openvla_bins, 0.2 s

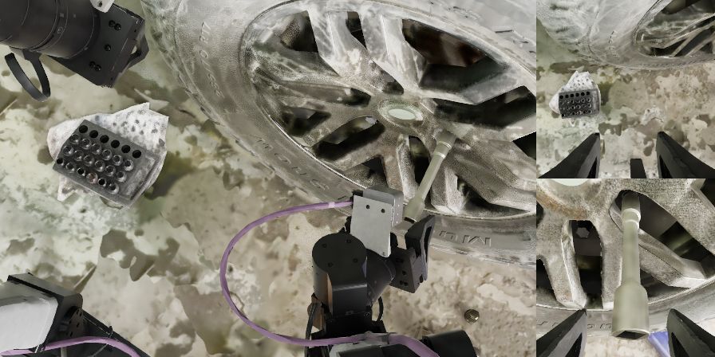R 183 53 786, 61 -57 55, 76 20 -62, 51. L -144 -135 593, 27 -6 96, 83 51 -20, 35. Camera 1138, 0 -36 -93

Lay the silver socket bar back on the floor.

128 128 129 126 129 128 132 128 128 128 128 128 128 101
